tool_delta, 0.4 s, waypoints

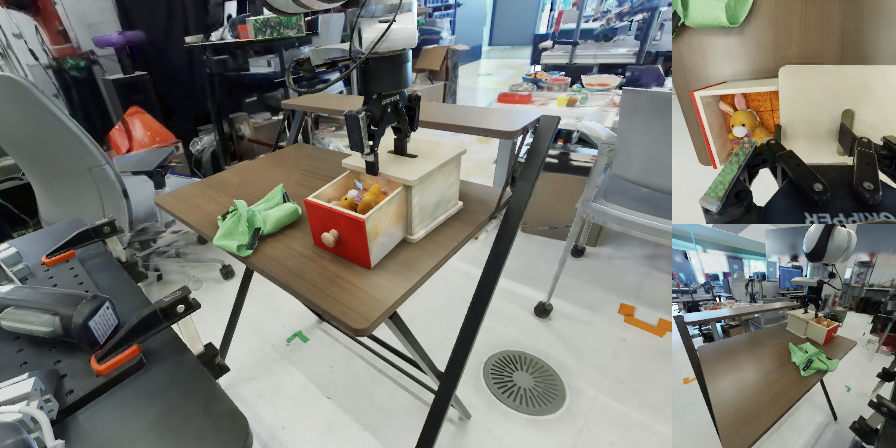R 62 215 545, 0 100 0, 73 0 69, 68. Camera 323, -5 50 86, 100 9 0

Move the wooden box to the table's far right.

R500494489501500500513
